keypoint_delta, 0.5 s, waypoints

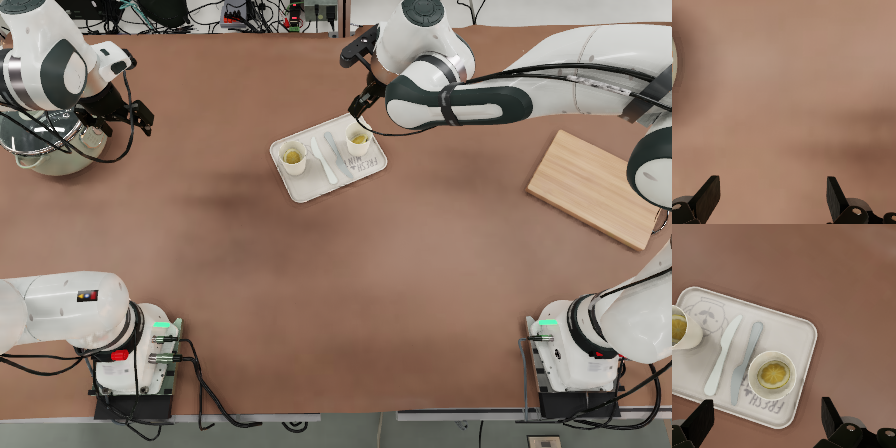R 73 817 639, -19 96 21, 73 -1 68, 89. L -494 799 546, 0 100 0, 100 0 1, 89. Camera 1040, -1 93 37, 100 1 0

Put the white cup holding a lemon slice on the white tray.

R499503500497499497503499504 L500500500504499499495499499
